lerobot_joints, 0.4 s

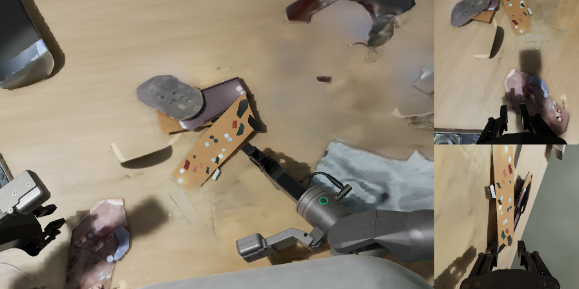R joints 51 42 -127 -104 -15 48 -33, 337 -69 55, 75 49 -45, 29 37 88, 29. L joints 47 53 -24 -125 -12 30 -54, 260 263 139, 28 -50 -82, -87 -49 0, 20. Camera 122 25 920, 27 -4 -96, -14 -99 0
{"right_j1.pos": 50.8, "right_j2.pos": 41.8, "right_j3.pos": -127.0, "right_j4.pos": -103.5, "right_j5.pos": -15.2, "right_j6.pos": 48.0, "right_j7.pos": -32.5, "right_grip.pos": 40, "left_j1.pos": 47.3, "left_j2.pos": 53.1, "left_j3.pos": -23.9, "left_j4.pos": -124.7, "left_j5.pos": -11.6, "left_j6.pos": 30.3, "left_j7.pos": -54.1, "left_grip.pos": 27}

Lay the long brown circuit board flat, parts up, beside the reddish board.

{"right_j1.pos": 50.6, "right_j2.pos": 40.9, "right_j3.pos": -127.0, "right_j4.pos": -102.4, "right_j5.pos": -16.0, "right_j6.pos": 48.3, "right_j7.pos": -32.4, "right_grip.pos": 40, "left_j1.pos": 47.3, "left_j2.pos": 53.1, "left_j3.pos": -23.9, "left_j4.pos": -124.7, "left_j5.pos": -11.6, "left_j6.pos": 30.3, "left_j7.pos": -54.1, "left_grip.pos": 28}
